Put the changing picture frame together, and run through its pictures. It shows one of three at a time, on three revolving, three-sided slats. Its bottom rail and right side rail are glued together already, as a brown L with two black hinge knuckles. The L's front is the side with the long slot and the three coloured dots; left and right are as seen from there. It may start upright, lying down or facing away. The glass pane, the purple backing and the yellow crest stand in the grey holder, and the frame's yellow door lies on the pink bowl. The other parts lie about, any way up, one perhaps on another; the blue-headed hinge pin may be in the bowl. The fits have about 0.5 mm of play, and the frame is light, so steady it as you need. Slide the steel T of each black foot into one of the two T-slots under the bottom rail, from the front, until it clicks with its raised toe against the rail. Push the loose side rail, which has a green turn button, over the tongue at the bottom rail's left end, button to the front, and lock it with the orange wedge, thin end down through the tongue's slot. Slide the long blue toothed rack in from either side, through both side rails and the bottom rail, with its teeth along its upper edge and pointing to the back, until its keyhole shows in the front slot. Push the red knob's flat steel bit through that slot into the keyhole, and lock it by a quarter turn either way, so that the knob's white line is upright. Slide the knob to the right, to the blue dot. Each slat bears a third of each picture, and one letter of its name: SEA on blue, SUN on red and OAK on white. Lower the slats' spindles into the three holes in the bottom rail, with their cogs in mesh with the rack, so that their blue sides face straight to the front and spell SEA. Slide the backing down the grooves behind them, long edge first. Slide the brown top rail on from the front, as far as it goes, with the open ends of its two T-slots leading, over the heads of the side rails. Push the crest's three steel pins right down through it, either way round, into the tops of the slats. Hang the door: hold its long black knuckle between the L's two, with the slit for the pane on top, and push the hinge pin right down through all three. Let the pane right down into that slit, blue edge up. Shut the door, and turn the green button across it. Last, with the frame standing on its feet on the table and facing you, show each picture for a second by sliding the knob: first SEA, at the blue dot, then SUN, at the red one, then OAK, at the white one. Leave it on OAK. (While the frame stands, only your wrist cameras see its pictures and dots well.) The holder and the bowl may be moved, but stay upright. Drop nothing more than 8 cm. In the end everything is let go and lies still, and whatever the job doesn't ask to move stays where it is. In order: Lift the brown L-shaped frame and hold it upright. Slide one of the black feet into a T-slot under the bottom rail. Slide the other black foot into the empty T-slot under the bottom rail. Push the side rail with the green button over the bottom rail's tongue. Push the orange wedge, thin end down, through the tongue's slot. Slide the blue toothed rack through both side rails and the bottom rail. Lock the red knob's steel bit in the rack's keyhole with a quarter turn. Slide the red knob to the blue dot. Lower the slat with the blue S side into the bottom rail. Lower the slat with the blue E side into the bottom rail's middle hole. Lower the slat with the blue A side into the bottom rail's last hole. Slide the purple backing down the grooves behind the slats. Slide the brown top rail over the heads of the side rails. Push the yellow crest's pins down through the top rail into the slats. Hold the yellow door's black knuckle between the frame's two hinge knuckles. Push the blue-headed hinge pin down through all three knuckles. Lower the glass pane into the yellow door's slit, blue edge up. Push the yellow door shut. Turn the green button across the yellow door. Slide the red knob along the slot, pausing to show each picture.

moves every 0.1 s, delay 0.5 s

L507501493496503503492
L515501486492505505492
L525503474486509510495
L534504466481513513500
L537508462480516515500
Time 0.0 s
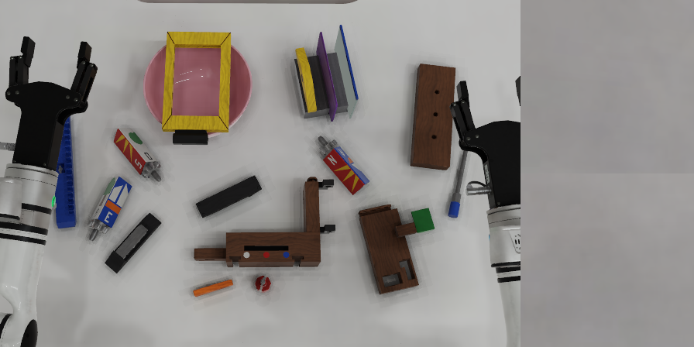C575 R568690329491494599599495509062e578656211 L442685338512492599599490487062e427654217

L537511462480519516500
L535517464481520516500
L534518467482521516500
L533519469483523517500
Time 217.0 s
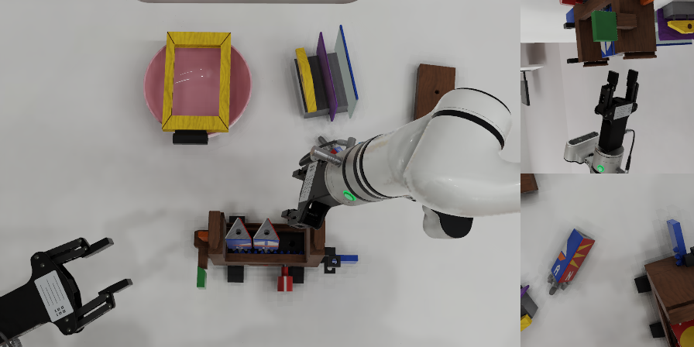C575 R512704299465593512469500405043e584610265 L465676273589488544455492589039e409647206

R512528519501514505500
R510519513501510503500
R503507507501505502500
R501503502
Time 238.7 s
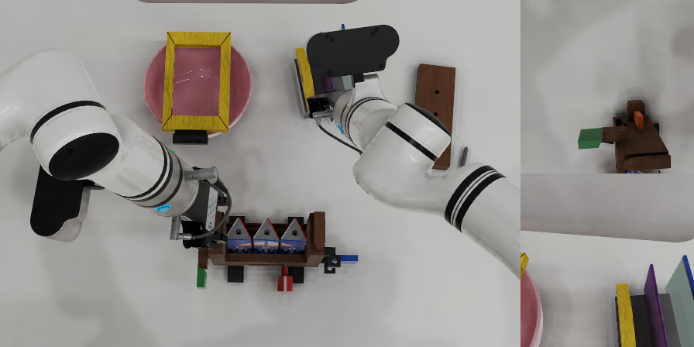C575 R525723338491587549598500518002e566630260 L490697288528596497508500600036e422603266

hold
hold
hold
R501492500 L499489503
R501484500 L498478506499502500500
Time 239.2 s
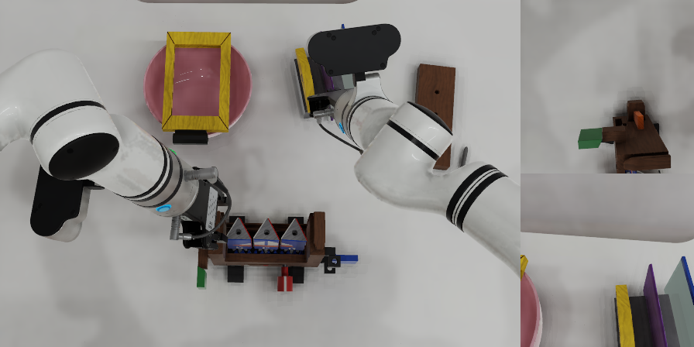C575 R525723338491587549598500518002e566630260 L490697288528596497508500600036e422603266

R500478501 L494463508
R500477501 L489454507
R501472493498498499499 L487463501501499500500
R501468485495497500499 L488477495502498500500
R504460472489493500499 L492491493
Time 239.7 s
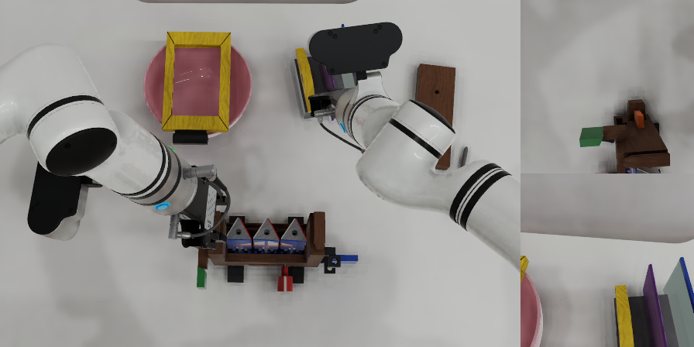C575 R525721338491587549598500518002e568629261 L490695288528596496509501600036e421601266

R508454463485491500499 L497498498
R508449458485488500499
R507450455485485500499
R499463459491478502499
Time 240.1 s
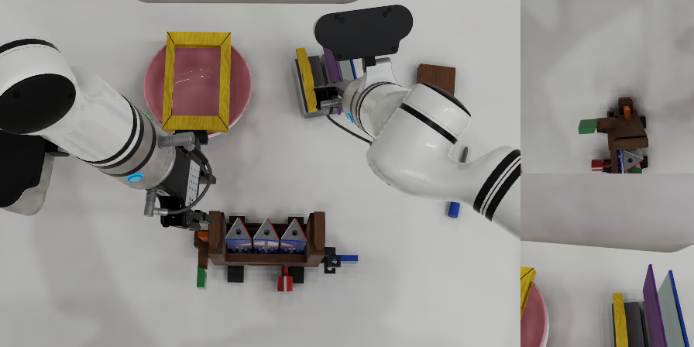C575 R527712336491588547598500519002e573624263 L486680290528596497508501600036e418593265

R492475464497472504499
R487492469502471505499
R484500477505471506499
R482505479506471506499
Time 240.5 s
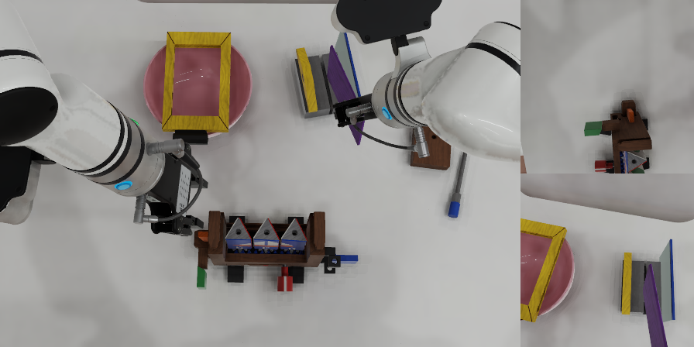C575 R530694320486596525594505533002e583613264 L485678289528596498508500600036e416591264

R481505481506471507499
R480506481506471507499
R480507480506472507499
R481506481506473507499
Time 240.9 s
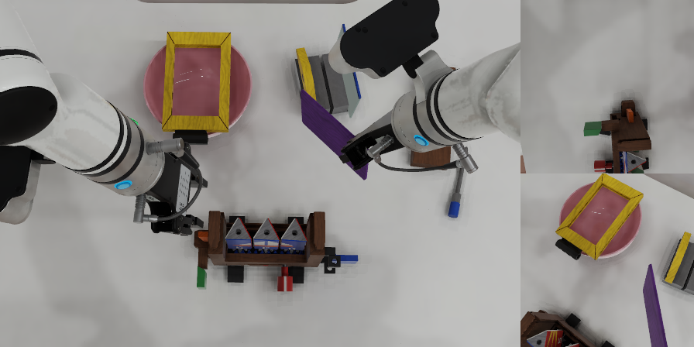C575 R526686307473595515573510568002e591609262 L485678289528596498508500600036e416591264

R483505482505475506499
R487504487503483505499
R490503491502489503499
R495502496501495502499
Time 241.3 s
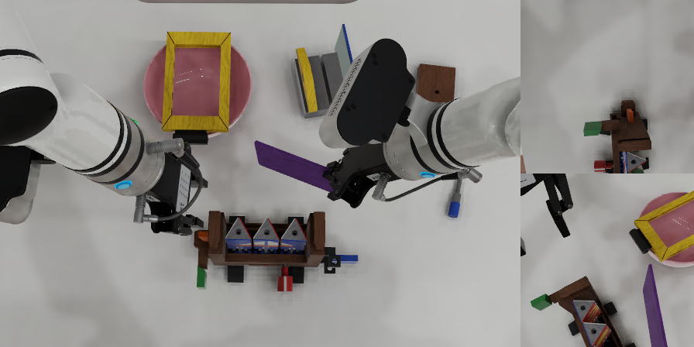C575 R519688299460591509535506593002e594614258 L485678289528596498508500600036e416591264

R497500497
R498500499
R498500499
R498500499
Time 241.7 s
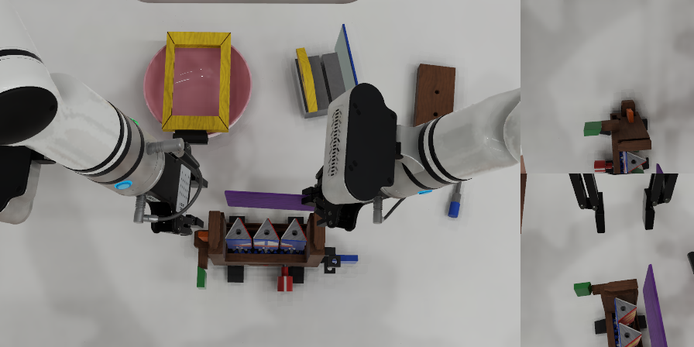C575 R513690293451587501504501600002e594617257 L485678289528596498508500600036e416591264

R498500499
hold
hold
hold
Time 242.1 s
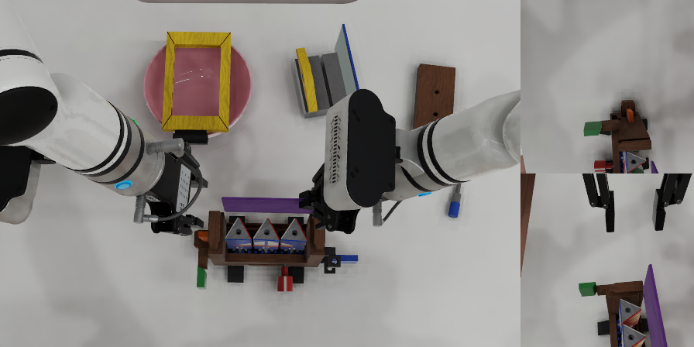C575 R513690292450587500502500600002e593618257 L485678289528596498508500600036e416591264

hold
R499503500
R498506500
R499509501499499500499
R500507500
R500506500
R499507500
R500508501
R501505500
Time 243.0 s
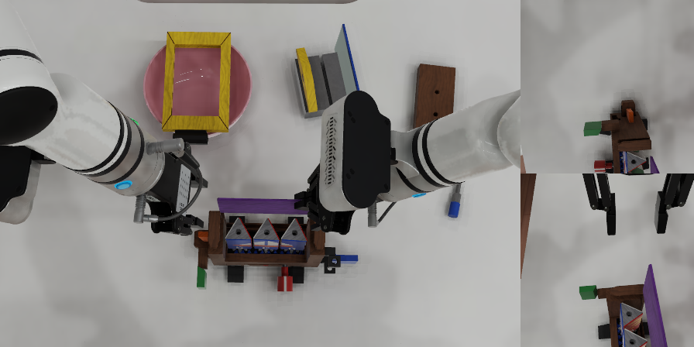C575 R511691292450586500501501600002e593619257 L485678289528596498508500600036e416591264

R501503500
R501502500
hold
hold
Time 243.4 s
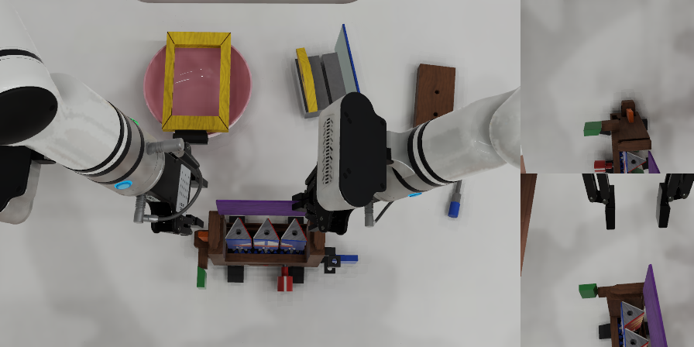C575 R511694293449586499501501600002e592620257 L485678289528596498508500600036e416591264

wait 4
R501501500
R502501500501499500499
R502503500
R501504500
R500504500
R500504500
R500504500
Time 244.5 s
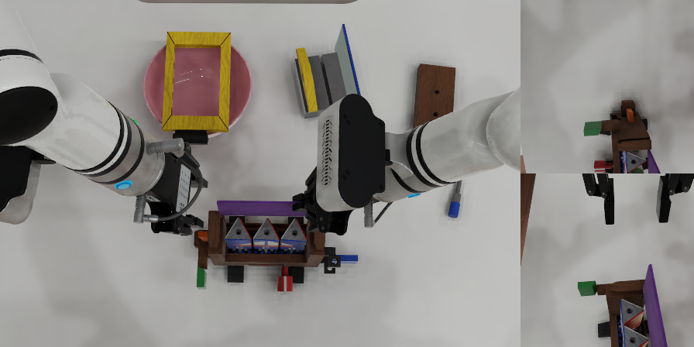C575 R511695293450586499500501600002e591621257 L485678289528596498508500600036e416591264

R500504500
R500504500
R500505500
R501503500
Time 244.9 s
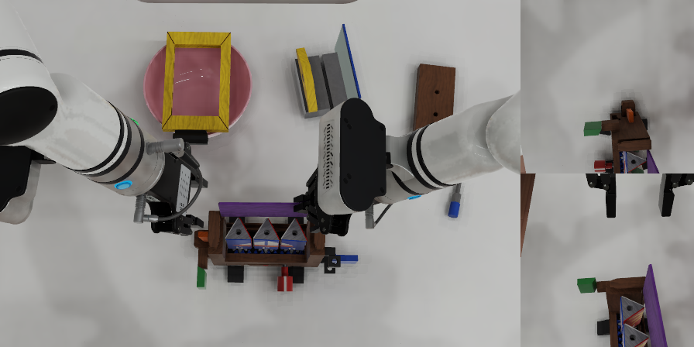C575 R512696293450586499500501600002e591621257 L485678289528596498508500600036e416591264

hold
hold
hold
R500505500
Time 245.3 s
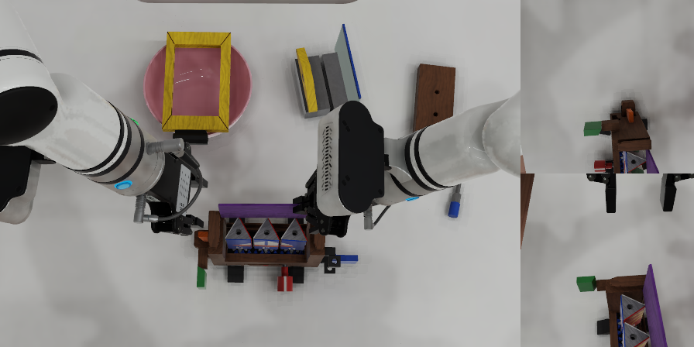C575 R511698293450586499500501600002e591622256 L485678289528596498508500600036e416591264

R500510500
R500513500
R500513500
R500514500
R500514500
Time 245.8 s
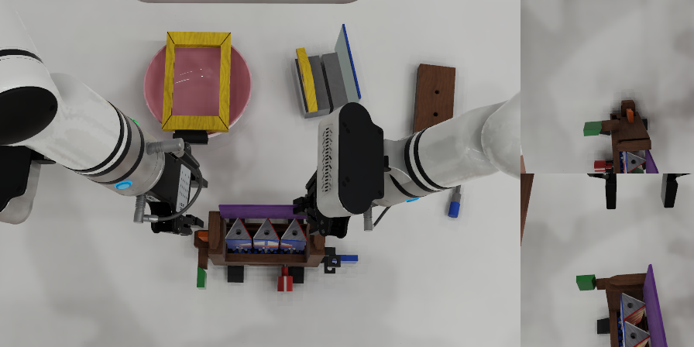C575 R512699293450586499500501600002e591623256 L485678289528596498508500600036e416591264

R500508500
R500507500
R500507500
R500508499
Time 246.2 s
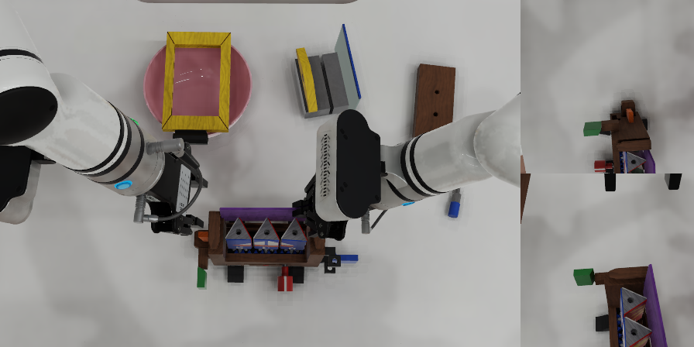C575 R512703293450586500500500600002e590625256 L485678289528596498508500600036e416591264

R500506500
R500506500
R500507500
R500507499
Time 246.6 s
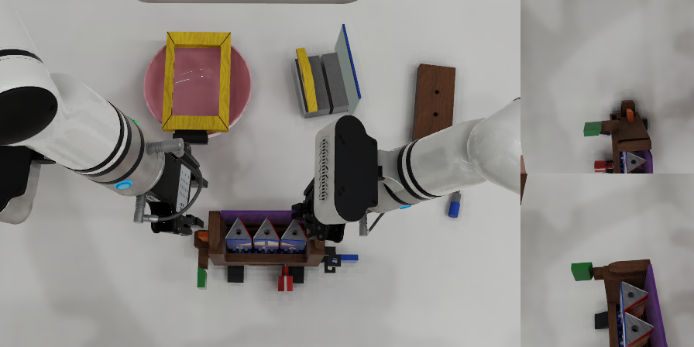C575 R512707293450586500500500600002e589627255 L485678289528596498508500600036e416591264

R500504499
hold
hold
hold
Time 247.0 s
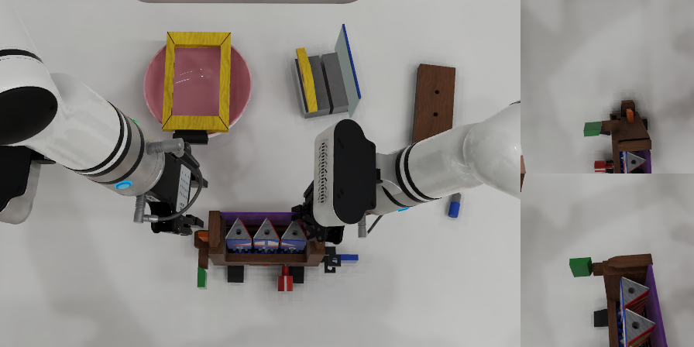C575 R512710293450586500500500600002e588628255 L485678289528596498508500600036e416591264

R500501500499500500514
R500501500499500500509
R501501499500500499506
R501502497
R501502497
R501502497
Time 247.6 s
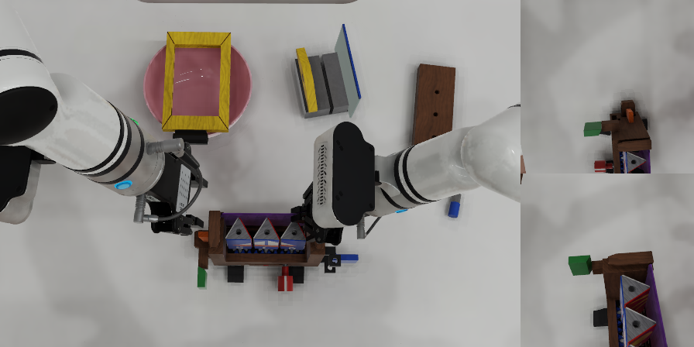C575 R511711293449586500500500600003e588628254 L485678289528596498508500600036e416591264

R501502497
R501502497
R501502497
R501502497
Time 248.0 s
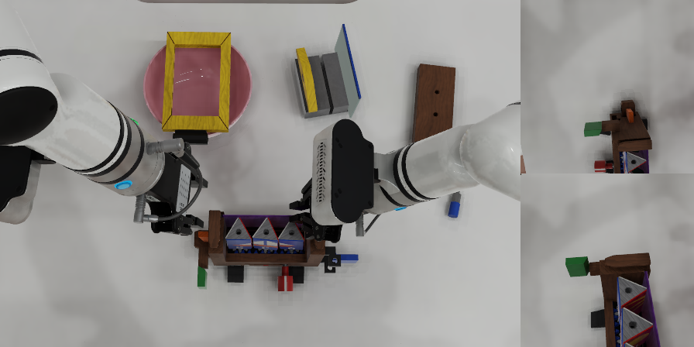C575 R511711293450586500500500600009e587628255 L485678289528596498508500600036e416591264

R501502497
R501502497
R501502497
R501502497
R501502497
R501502497
R501502497
R501502497
R501502497
R501502497
R501502497
R501502497
R501502497
R506493497
R511485497
R519477503500503501540
R523474508500507502540
R534481516501517504540
R541487522501525506521
R547494525501530505510
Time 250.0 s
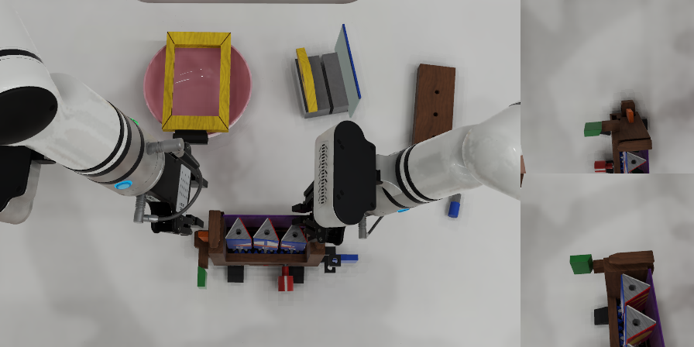C575 R513709292450587499500501600009e589627254 L485678289528596498508500600036e416591264

R545495526501531505500
R539502523501531504500
R535509522501531502500
R527516519500530500500
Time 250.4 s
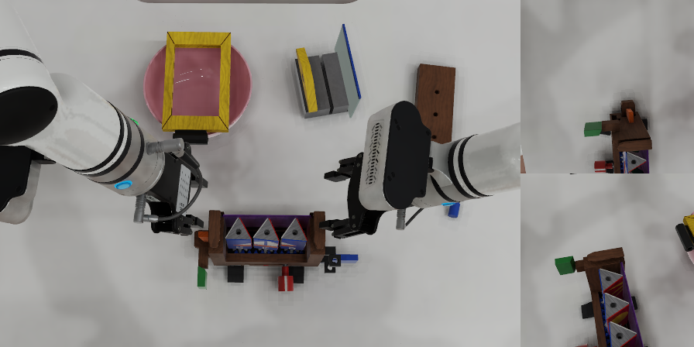C575 R524701296447585508517501599056e599624249 L485678289528596498508500600036e416591264

R522521518499530499500
R517523516498529498500
R516524516498529498500
R516524516498529498500
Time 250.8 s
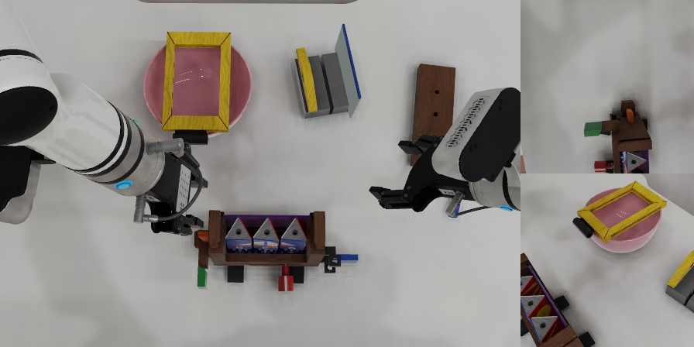C575 R541702306452582532559504581061e608626236 L485678289528596498508500600036e416591264

R518526516498530498500
R517525515497529498500
R515523515497527499500
R511515512499520499500
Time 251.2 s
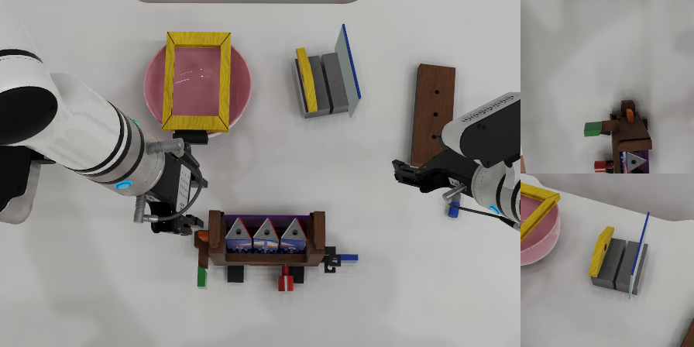C575 R552711314472584547589504546061e605633231 L485678289528596498508500600036e416591264

R508511507499513499500
R503505504499506500500
R501500503e501497505
R500498502
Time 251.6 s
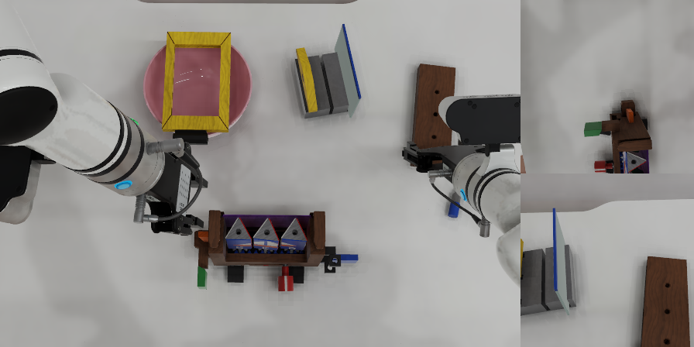C575 R560722320496586551600502504061e592644232 L485678289528596498508500600036e416591264

R501499502
hold
hold
hold
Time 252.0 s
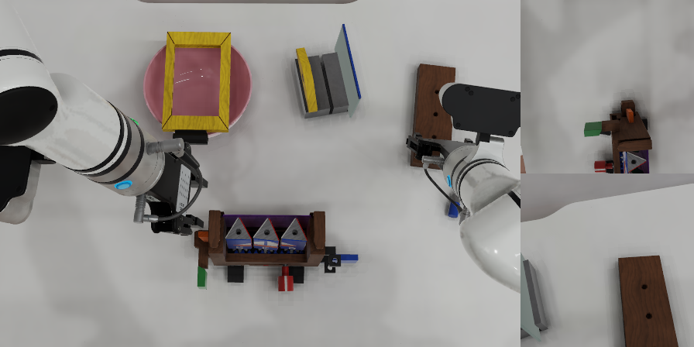C575 R562726322505587550599501488061e585647234 L485678289528596498508500600036e416591264

hold
hold
hold
hold
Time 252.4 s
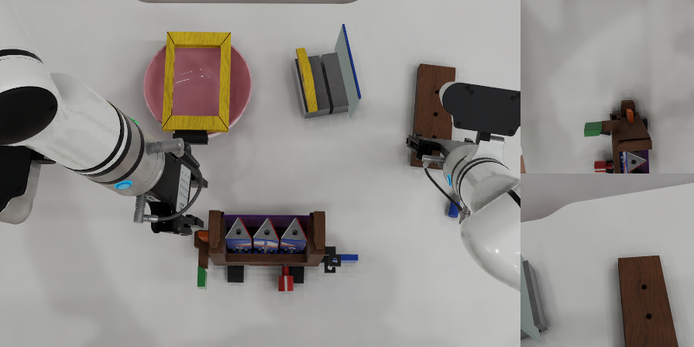C575 R562726323505587550599501488061e585646236 L485678289528596498508500600036e416591264

R500504507
R500508514
R500512519
R499513519
R500512516
R499509511
R499509507e496493511
R499509506e497494510
R502507505
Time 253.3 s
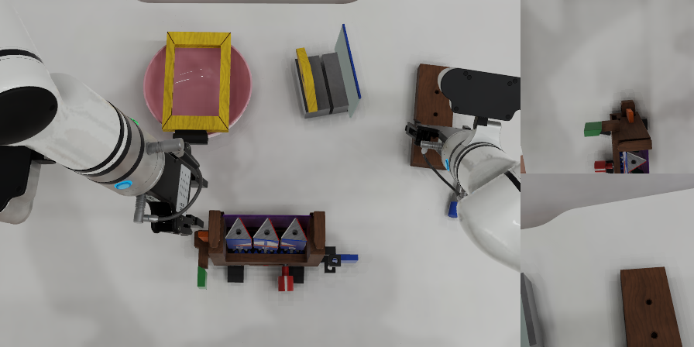C575 R563729329505586550599501488061e583645240 L485678289528596498508500600036e416591264

R501506504
R498507503
R498508503
R499508502
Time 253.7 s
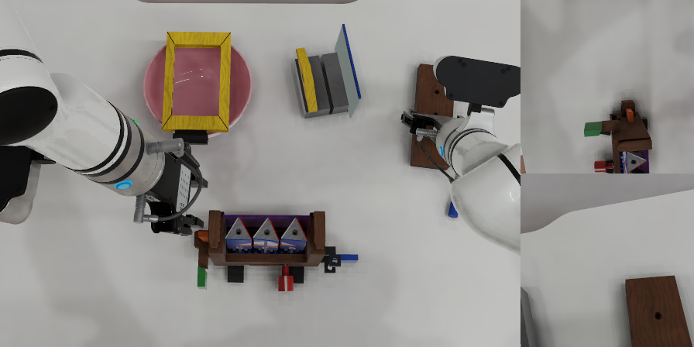C575 R562733334504587550599502488061e579643245 L485678289528596498508500600036e416591264

R499505501
R498502500
R498501499
R498501499500500500460
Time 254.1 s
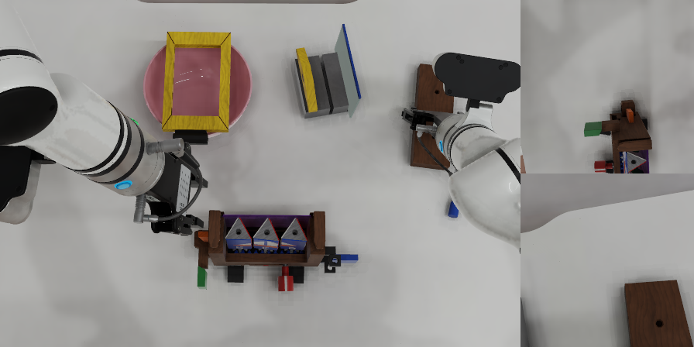C575 R563735336505586550599501488061e577641248 L485678289528596498508500600036e416591264

R498501499500500500460
R498501499500500500460
R499501499500500501460
R499501499500500501460
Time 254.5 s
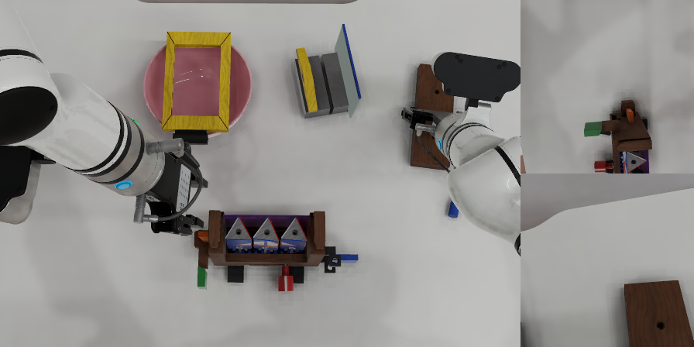C575 R563737336505587550599501488061e575641249 L485678289528596498508500600036e416591264

hold
hold
hold
hold
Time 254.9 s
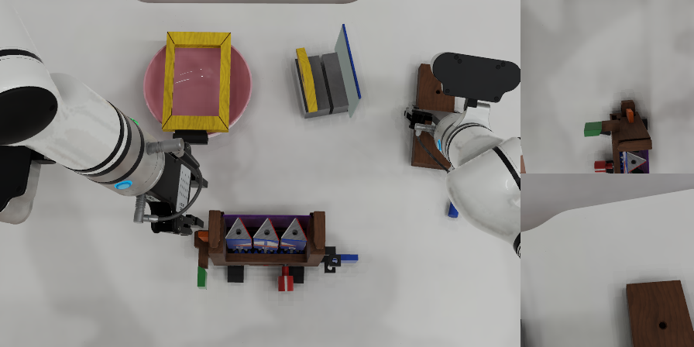C575 R563737336505586550599501488052e575641249 L485678289528596498508500600036e416591264

R499490498 L497501501498494500500
R499479497499500500490 L494503503495489501500
R494469493499495497490 L489506506492481501500
R488467486497491495490 L486508507489475501500
R478460474495486492490 L484509508488471502500
R473453467494482490490 L483509509488470502500
R467449462493479490490 L484509508488471501500
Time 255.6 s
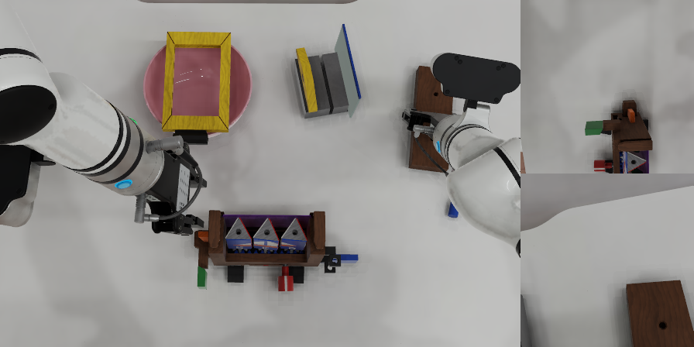C575 R562735335504587549599502487052e577641248 L484679289528596497502502600036e416591264

R467448462492479489490 L483510508487470501500
R464455461494475492490 L484511507487470501500
R462462459496470496490 L484511506488470501500
R465477459497468501490 L484512502489470501500
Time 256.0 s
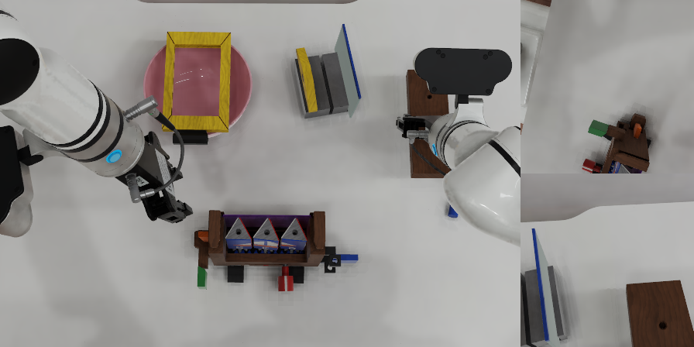C575 R556720327505590544600493502052e583639248 L479681292528596493466517592036e416593264

R466487463498467505490 L484513500490469500500
R470497464499469507490 L485515497491469499500
R470500466500469509490e519506482 L484516495493470498500
R470502464499469509490e516505483 L485517491493470497500
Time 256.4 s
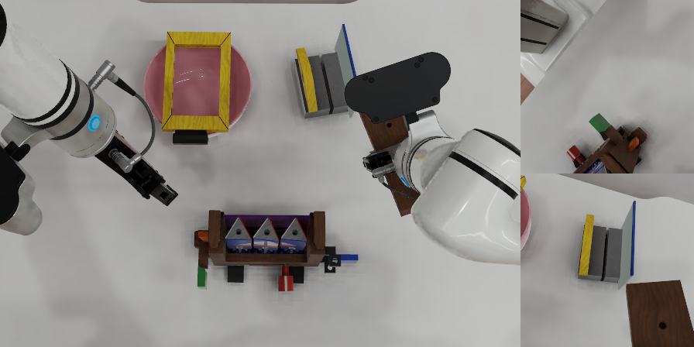C575 R541702310502593536592484536052e585633253 L473685296531594489430530565036e415596264

R470502466498471510490 L485517490494469498500
R469502466498470510490 L489518489493469498500
R471503466498470509490 L492519490492470498500e482512481
R471511473499475507490 L497521492490471498500e490516487
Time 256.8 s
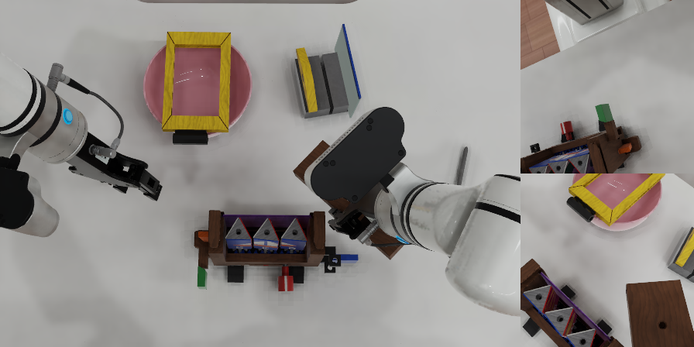C575 R526697294479594529565491576052e591631250 L467691295536593491410538523036e410599260

R471519479499480506490 L503521493489471497500
R478522489499490503490 L510523495487472497500
R487521498 L513525495486473498500
R494512502 L517525497485473498500
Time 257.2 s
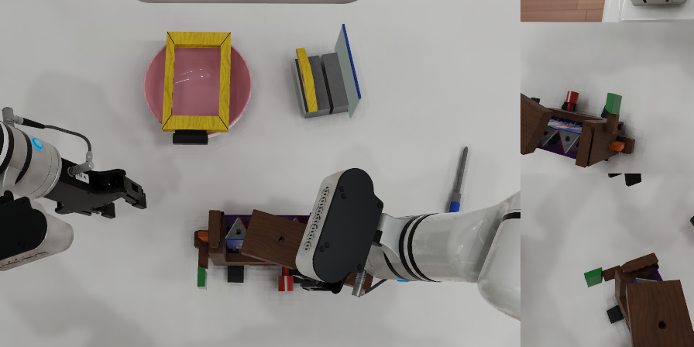C575 R513698278457589511524499597052e595632246 L462698292542591499412540476036e401602253

R498504501 L518525499485473498500
L518525500484473498500
L518525499484474497500
L517524499485474497500
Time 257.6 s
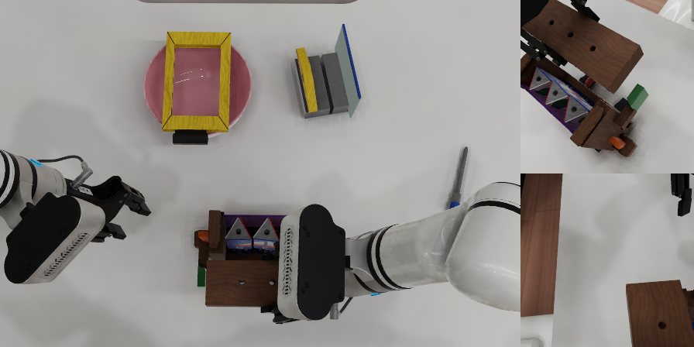C575 R503705271450586499501501600052e591635246 L464707290544590502433535435036e400608250

L516523498486475498500
L511518498490482499500
L508512499493488499500
L503506500496494499500
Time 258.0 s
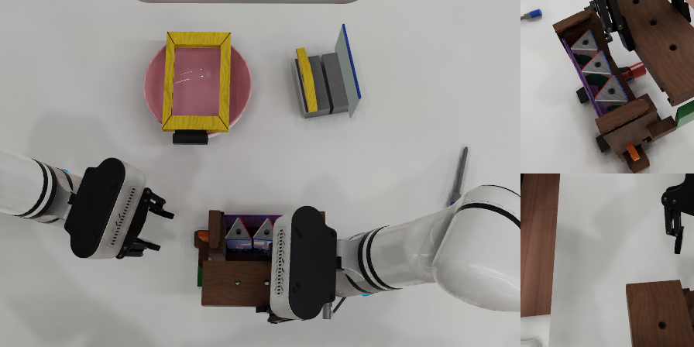C575 R502707271450587499501501600052e590636246 L471717289547588500466518408036e406615253

L500502499
hold
hold
hold
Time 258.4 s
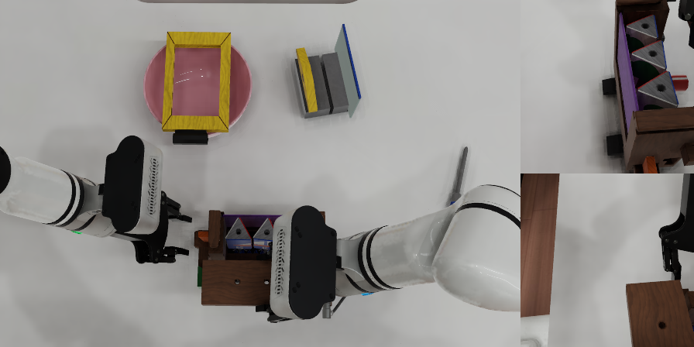C575 R502707272450586500501501600052e590636246 L477725289549587499496501400036e411622254

hold
L504507500
L508513501
L508511500
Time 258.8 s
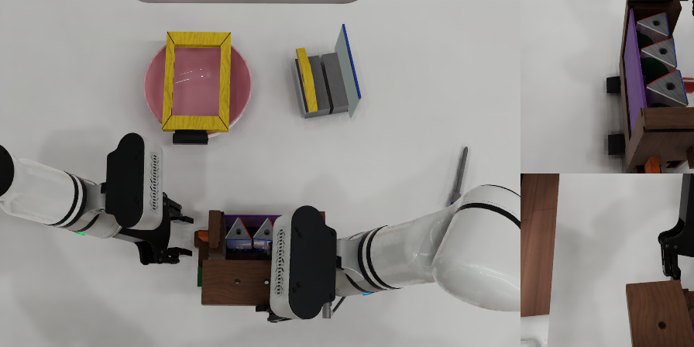C575 R502707272450586500501501600052e590636246 L477726289550587499499499400036e412623254

L506509501
L506508502
L506507501
L505506501
L505506501
L505506501
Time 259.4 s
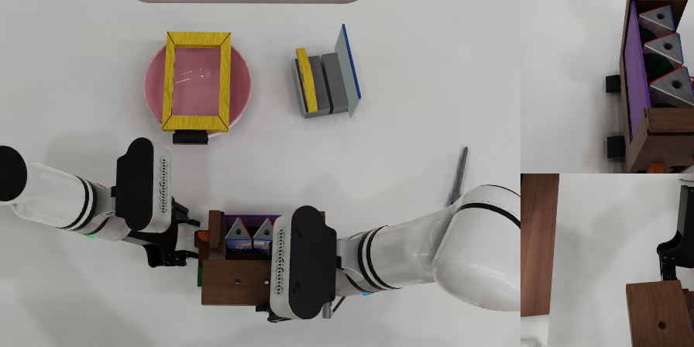C575 R502707272450586500501501600052e590636246 L479730288550587498500498400036e415626254

L505506501
L504504501
L503501501
hold
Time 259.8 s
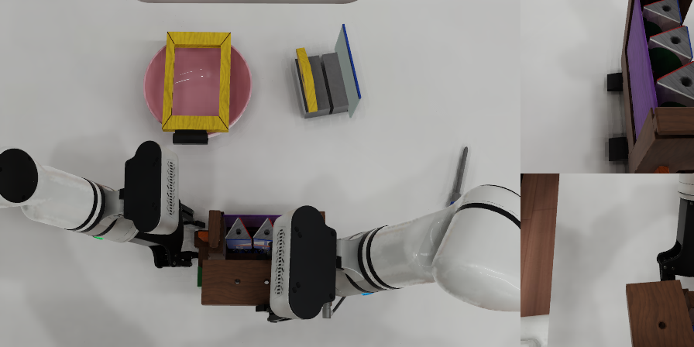C575 R502707272450586500501501600052e590636246 L481733288550587498500498400036e418628254

L501500501501501500464
L501500501501501500464
L501500500500500500477
L501500500500500500477
